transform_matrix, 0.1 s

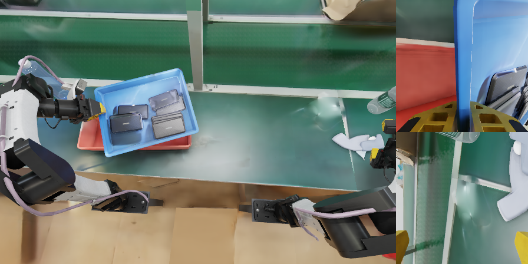R 244 -573 183, 77 -19 -60, -63 -14 -76, 93. L 287 356 188, 33 -61 -73, 13 -73 67, 7. Camera 5 -7 800, 34 4 -94, 6 -100 -2
right matrix: -0.061 -0.631 0.773 0.244 -0.972 -0.139 -0.190 -0.573 0.228 -0.763 -0.605 0.183; gripper: 0.093
left matrix: 0.936 0.130 0.328 0.287 0.314 -0.731 -0.605 0.356 0.161 0.669 -0.725 0.188; gripper: 0.007

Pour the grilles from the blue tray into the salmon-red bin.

right gripper: 0.094
left matrix: 0.904 0.084 0.418 0.326 0.363 -0.668 -0.650 0.378 0.224 0.740 -0.634 0.211; gripper: 0.000
